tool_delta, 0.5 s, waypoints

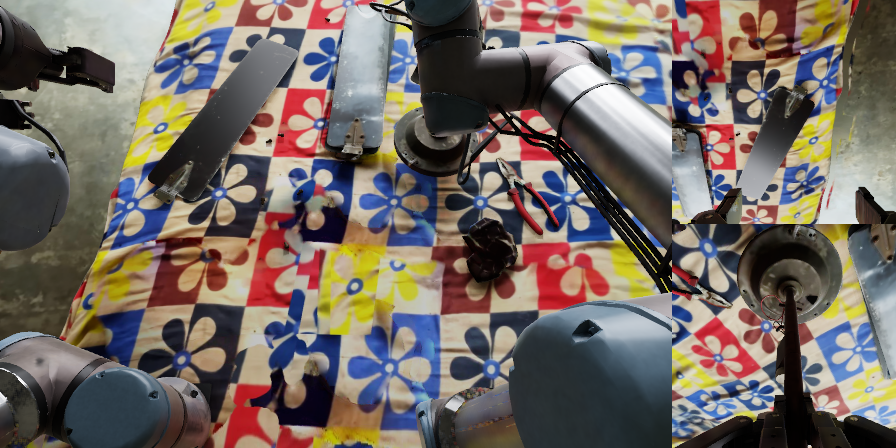R 236 569 620, 38 77 52, -81 1 59, 16. L -322 447 424, 3 87 50, -100 1 4, 88. Camera 873, 2 89 45, 100 -2 0

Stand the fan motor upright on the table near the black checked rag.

R604462433492498493484
